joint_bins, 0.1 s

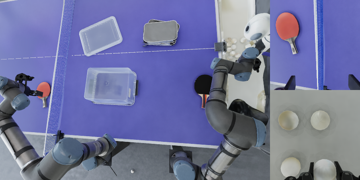R joints -109 -143 -65 -64 81 71, 674 -728 715, -9 -14 -99, -100 1 9, 39. L joints -41 -94 -86 -81 102 49, 429 679 1097, -5 26 -97, 0 -97 -26, 87. Camera 306 -200 1943, 18 21 -96, 4 -98 -20

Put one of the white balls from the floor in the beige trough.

128 127 128 130 128 128 111 128 128 128 128 128 128 255
